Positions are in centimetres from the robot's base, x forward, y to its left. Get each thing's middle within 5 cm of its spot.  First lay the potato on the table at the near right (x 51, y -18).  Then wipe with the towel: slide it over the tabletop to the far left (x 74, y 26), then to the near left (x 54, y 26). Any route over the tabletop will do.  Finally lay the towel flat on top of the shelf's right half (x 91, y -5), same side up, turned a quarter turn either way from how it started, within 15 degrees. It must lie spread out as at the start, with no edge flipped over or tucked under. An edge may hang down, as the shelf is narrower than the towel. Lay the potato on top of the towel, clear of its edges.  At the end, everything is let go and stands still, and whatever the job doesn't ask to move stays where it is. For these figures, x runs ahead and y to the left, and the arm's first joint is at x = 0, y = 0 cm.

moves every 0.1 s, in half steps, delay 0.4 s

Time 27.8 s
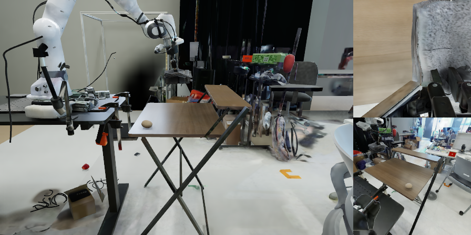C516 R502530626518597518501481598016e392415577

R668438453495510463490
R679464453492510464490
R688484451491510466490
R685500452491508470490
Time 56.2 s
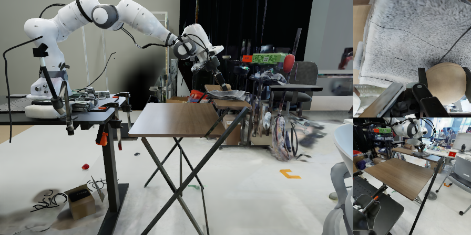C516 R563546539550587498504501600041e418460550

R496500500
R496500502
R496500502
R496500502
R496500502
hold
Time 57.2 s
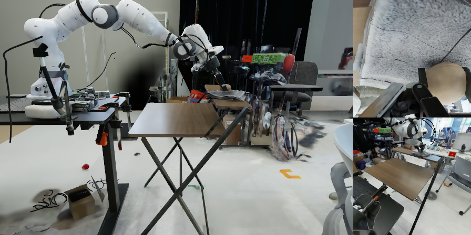C516 R562546539550587498504500600041e418460550

hold
hold
hold
hold
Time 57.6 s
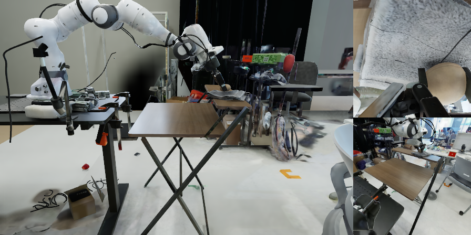C516 R562546539550587498504500600041e418459550

hold
hold
hold
R496480500500498500531
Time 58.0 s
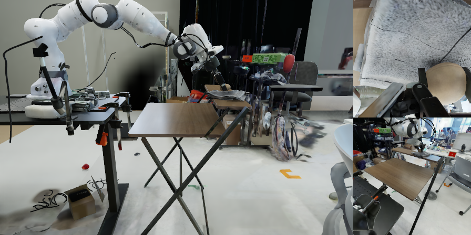C516 R562546539549587498504500600041e418459550

R488460500500498500531
R481436500500498500531
R474418500500500500522
R454408501500500500513
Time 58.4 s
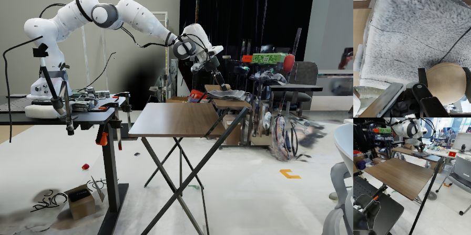C516 R562546539549587498504500600041e418458550

R437404502
R408408503
R385410505
R376418504
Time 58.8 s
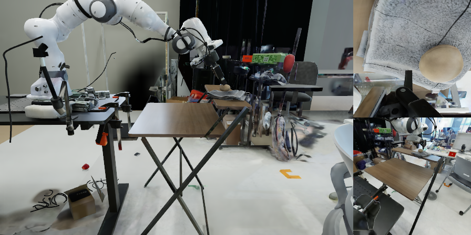C516 R561537539550587498504500600070e416451550

R374426505
R391440504
R408452503
R440472502
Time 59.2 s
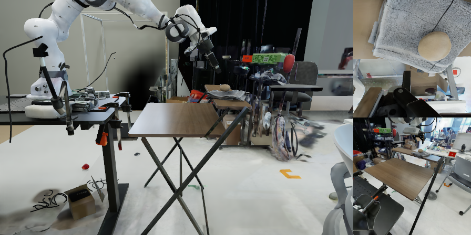C516 R550522539550586498504500600072e408432550

R467486500
R488494497
R500498496
R509498494
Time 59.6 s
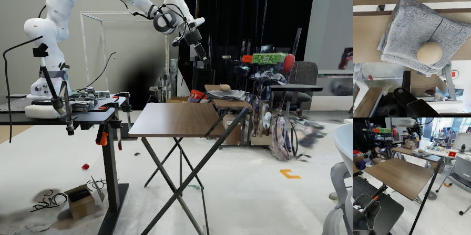C516 R536514540549587498504500600072e398418551

R509496494
R509496496
R508498498
R507498500
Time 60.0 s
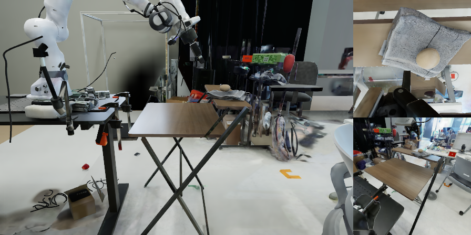C516 R534514541549587498504500600072e395415551

R507500500
R507500500
R507500500
R506500499
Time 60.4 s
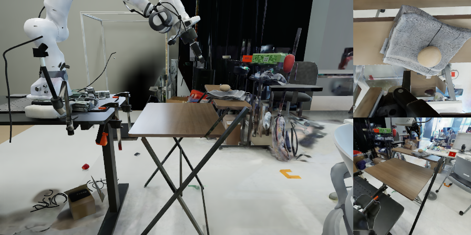C516 R534513540550587498504500600072e395415551

R506500499
R504502500
R503504499
R503504499
R503504499
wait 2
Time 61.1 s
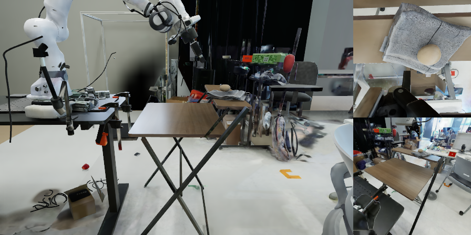C516 R535513540550587498504500600072e395415551

hold
hold
hold
hold
hold
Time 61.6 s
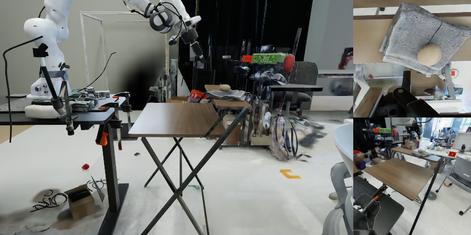C516 R535513540550587498504500600072e396416551

hold
hold
hold
hold
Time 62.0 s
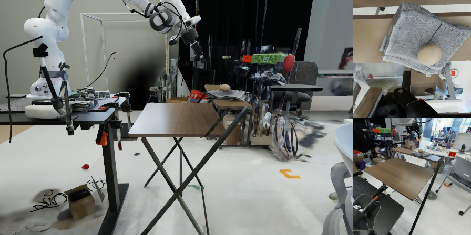C516 R535513540550587498504500600072e396416551

hold
hold
hold
hold
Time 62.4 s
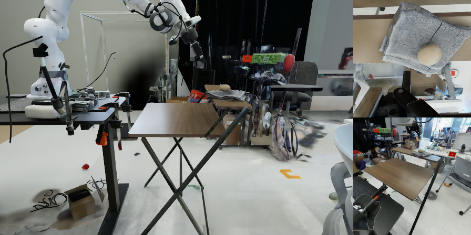C516 R535513540550587498504500600072e396416551

hold
hold
hold
hold
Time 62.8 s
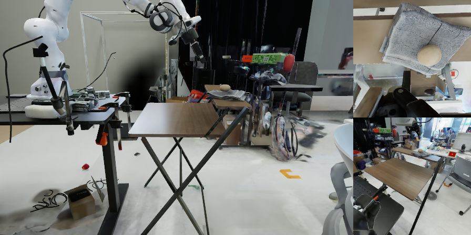C516 R535513540550587498504500600072e396416551

done
